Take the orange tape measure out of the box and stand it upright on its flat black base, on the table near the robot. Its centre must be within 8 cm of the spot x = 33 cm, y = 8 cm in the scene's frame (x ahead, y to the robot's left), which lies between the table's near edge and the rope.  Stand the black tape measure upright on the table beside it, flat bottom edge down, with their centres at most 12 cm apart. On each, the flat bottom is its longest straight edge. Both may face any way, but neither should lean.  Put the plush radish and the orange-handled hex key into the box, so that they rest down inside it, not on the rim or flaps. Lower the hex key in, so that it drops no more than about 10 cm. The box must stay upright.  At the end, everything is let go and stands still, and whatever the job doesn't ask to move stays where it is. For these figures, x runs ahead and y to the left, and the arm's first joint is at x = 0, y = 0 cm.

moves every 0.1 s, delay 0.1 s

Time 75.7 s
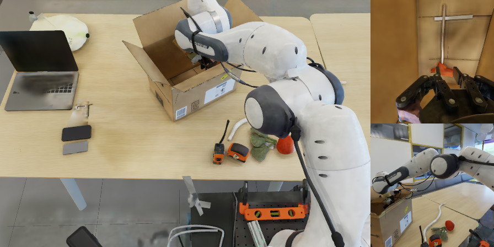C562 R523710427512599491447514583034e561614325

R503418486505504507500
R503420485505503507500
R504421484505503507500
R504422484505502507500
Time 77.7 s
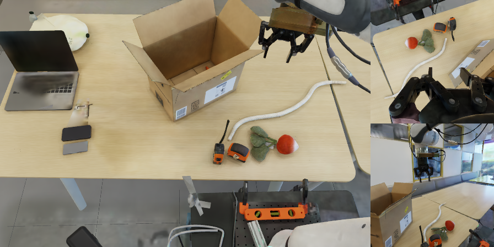C562 R570646379499598481403504525065e583562273

R553497442495470506505
R554497443495470506510
R556497443495469505506
R554505446497466505510
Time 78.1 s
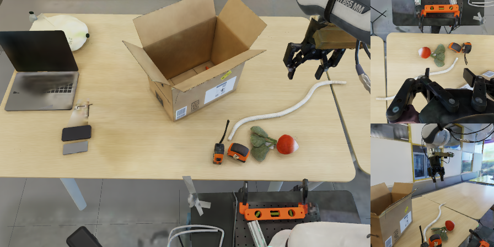C562 R586647361501596472400499495077e585560261

R552512449498464506505
R542526458501461508506
R534537467503460510500
R522551481507460511500
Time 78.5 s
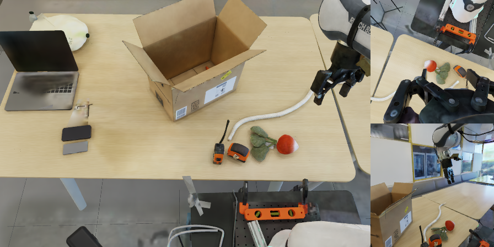C562 R602651345506594467409492460086e586560251

R514560491509460512500
R505567499511460513500
R500570505512460514500
R496572510512461514500
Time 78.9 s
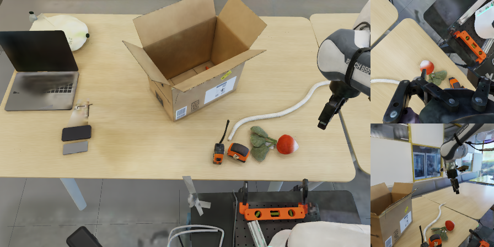C562 R606670340506596474434484427087e587560248

R495573514511462514500
R494575520509467512500
R492576525507472511500
R491575531505479508500
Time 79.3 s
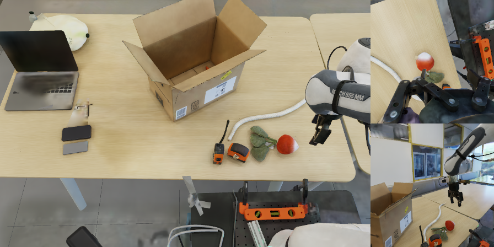C562 R605696340501599484472485405087e589560257

R491573536504484505500
R493563536503488503500
R495553535503491501500
R499533531503495501500
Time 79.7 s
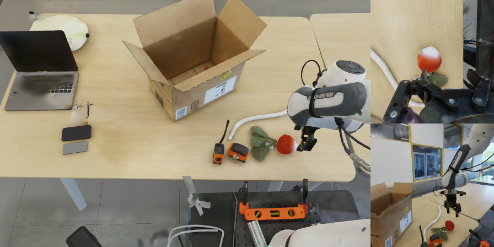C562 R602714344499599485486485402087e589563274

R500517527503498501500
R501505524504500501500
R501499522504501501500
R501497520504501501500
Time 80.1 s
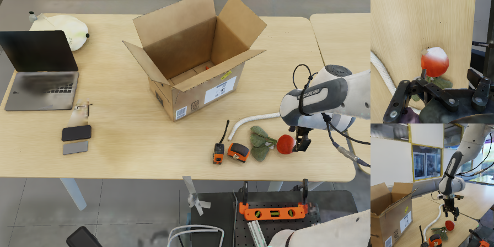C562 R601721347499599484490484402087e588566284

R501497518504501501500
R501499515503501501500
R501501510
R501502505
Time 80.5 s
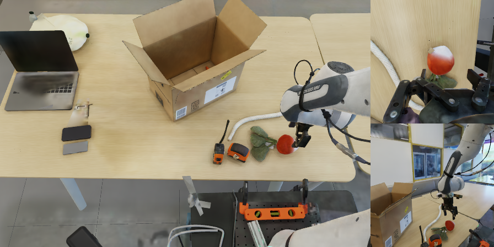C562 R601719351498599487489487401087e588566284

R501502501
hold
hold
hold
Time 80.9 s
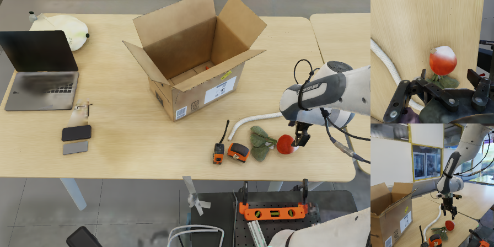C562 R602720351498599487489487401087e588567285

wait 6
R500508498
R500518496
R500528494
R500535492
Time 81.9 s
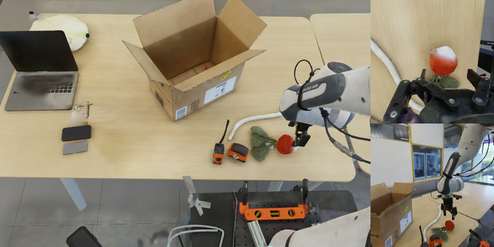C562 R602723351498599488489488401087e588568288

R499535493
R499532494
R499528495
R499524496
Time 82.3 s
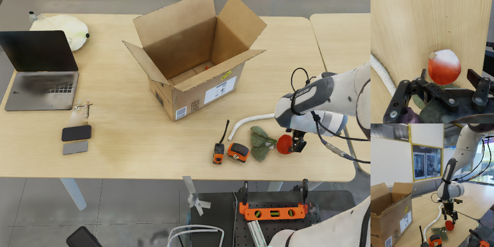C562 R602731349499599487489487401087e587571294

R499522497
R500521497
R500516499
R500511500
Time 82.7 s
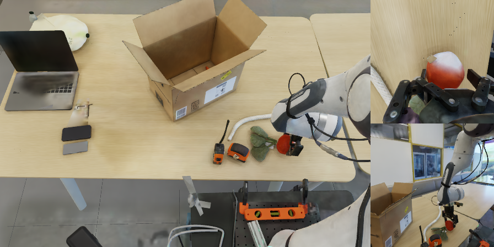C562 R602737348499599487489487401087e587574298

R499507501
R499504502
R499503502
R500503501
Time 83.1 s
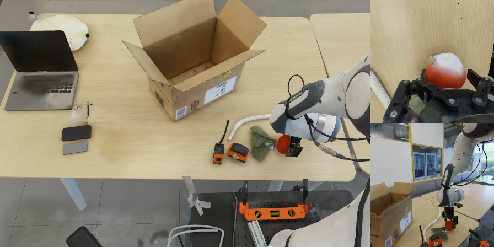C562 R602737348499599487489487401087e587575299

R500503501
R500502500
R499501500501500500460
R499500500501500500460
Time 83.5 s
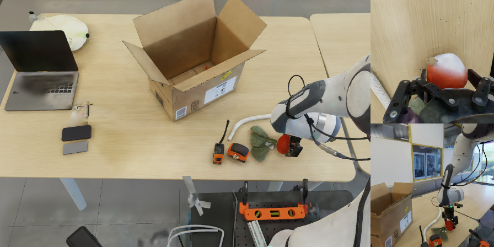C562 R602738348498599487489487401084e588575300

R499500499500500500460
R500499498500500500460
R500499498500500500460
R500499498500500500460
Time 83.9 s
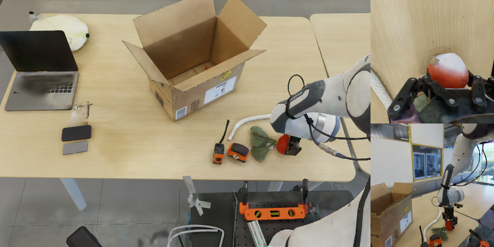C562 R602738349498599488489488401069e588575300

R500499498500500500460
R500499498
R500499498
R500499498
R500499498
R500499498
R500499498
R500500498
R500500498
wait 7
R500488501
R501475502
R502460503
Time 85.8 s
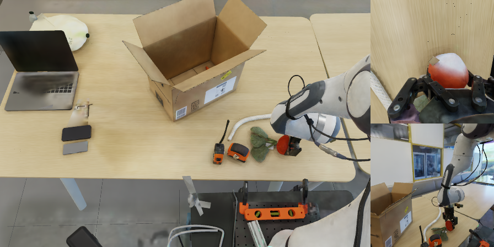C562 R602737348498599488489488401069e588574298

R503446504
R504433500500505499490
R504426495500511498490
R505419486499520498490
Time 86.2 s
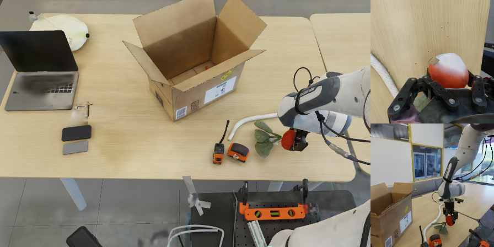C562 R604723349497599488486488402069e589568286

R505416480499526498490
R506413479499531496490
R507411479498533494490
R507411482496535490490
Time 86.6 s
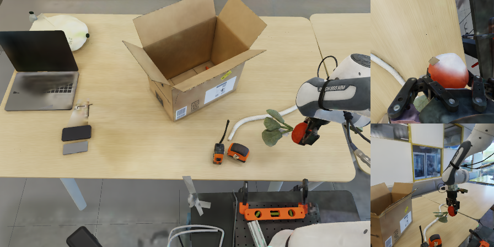C562 R605703345495599487464486408069e590561266

R508411486495537487490
R508411492493538483490
R509411496491538481490
R509412500490539480490
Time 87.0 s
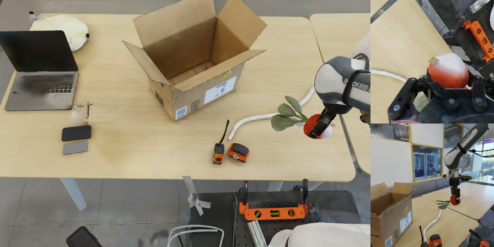C562 R604676339499598481430486430069e588560245

R509413503490540480490
R500418511490541481490
R492423517491542482490
R475438529494541485490
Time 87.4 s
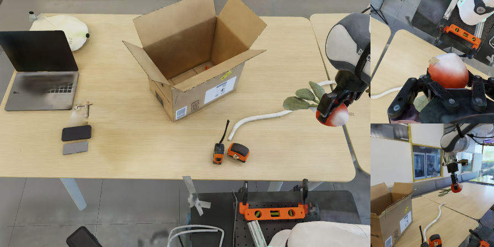C562 R602652339504596471407493463069e585560243

R461451540497540488490
R448470548500535492490
R443483552501532495490
R440491552502529497490
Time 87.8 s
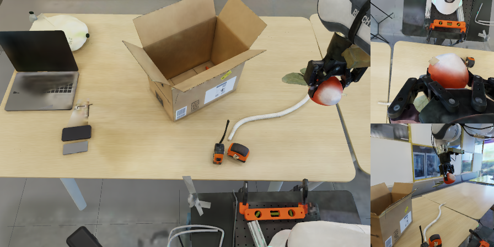C562 R588641349501596472400501497069e583560249

R438495553504527498490
R437496555505526498490
R436496556506526498490
R435496556507526498490
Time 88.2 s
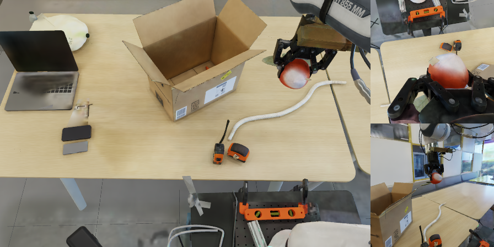C562 R569641362495597478402500520069e582560259

R434496556507526498490
R433497556507525499490
R433497556507525499490
R432497556507525500490
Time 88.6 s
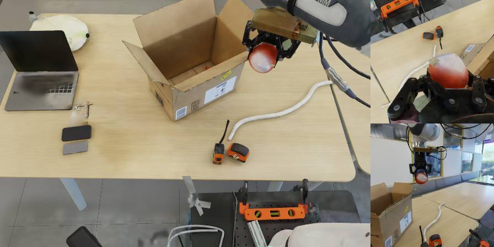C562 R549641376492599488409498541069e580561267

R433498556506526500490
R433498557506526499490
R434499558507526499490
R435501560507525498490
